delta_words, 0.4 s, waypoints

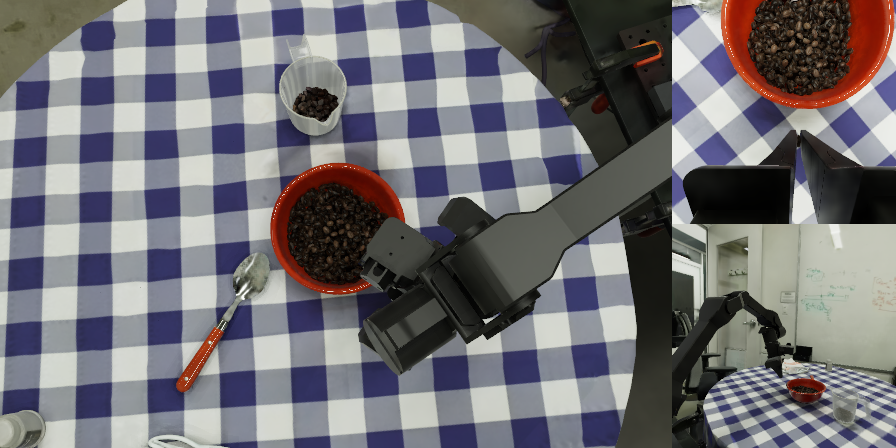R 80 813 128, -25 95 18, 57 -1 82, 2. Camera 903, 0 97 23, 100 0 0

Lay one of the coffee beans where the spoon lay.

R down 66 near 2 tipnear 1 cw 1 tipleft 1 close 2
